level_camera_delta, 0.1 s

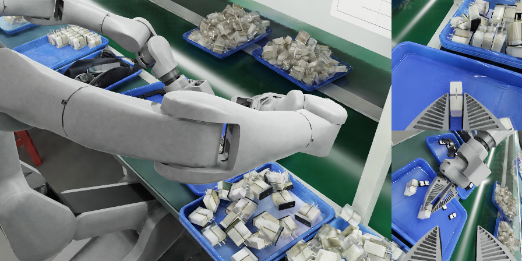R 124 681 876, -20 62 76, 24 -72 65, 55. L 60 861 960, 54 76 -35, -55 0 -84, 19. Camera 910, -1 64 77, 100 1 0

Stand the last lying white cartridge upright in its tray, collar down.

R504496494499501499501 L499504500500500500495
